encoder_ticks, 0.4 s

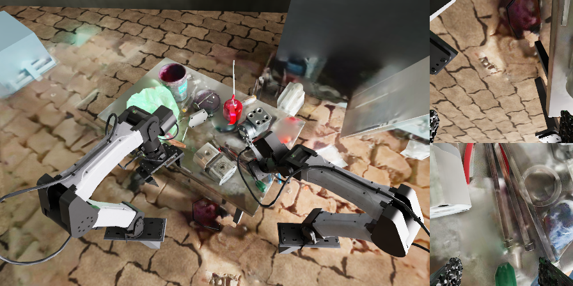R joints 46 69 49 -42 5 10, 211 -116 114, 38 26 -89, 56 -83 0, 58. L joints -29 74 71 -90 14 -76, 140 186 175, -17 -18 -97, 73 -68 0, 94. Camera -172 25 876, 53 1 -85, 3 -100 1
2568,2833,2601,1567,2108,2160,58,1717,2895,2856,1024,2211,1183,94

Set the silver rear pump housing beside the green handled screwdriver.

2587,2740,2501,1484,2106,2214,57,1717,2895,2856,1024,2211,1183,94
